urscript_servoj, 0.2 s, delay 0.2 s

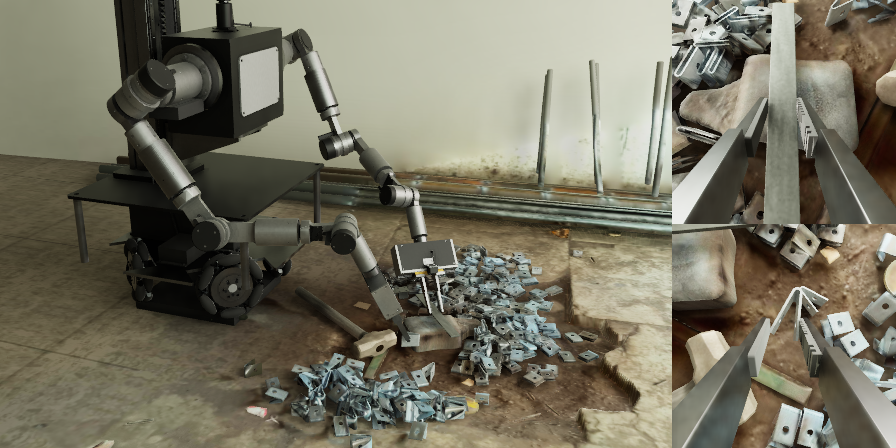R joints 129 -87 -112 -55 22 65 -14, 521 -167 78, 40 22 -89, 49 -87 0, 24. L joints -117 -102 137 -41 -27 31 21, 549 32 51, 37 -51 -78, -81 -59 0, 24. Camera 906 -1674 910, -32 88 -34, 94 35 0
servoj([2.2530, -1.5239, -1.9473, -0.9601, 0.3823, 1.1366, -0.2494]) # right
rq_move(189) # right
servoj([-2.0491, -1.7805, 2.3955, -0.7242, -0.4748, 0.5482, 0.3710]) # left
rq_move(188) # left

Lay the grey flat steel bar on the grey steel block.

rq_move(255) # right
servoj([-2.0620, -1.7987, 2.3892, -0.6617, -0.5081, 0.5065, 0.4118]) # left
rq_move(255) # left
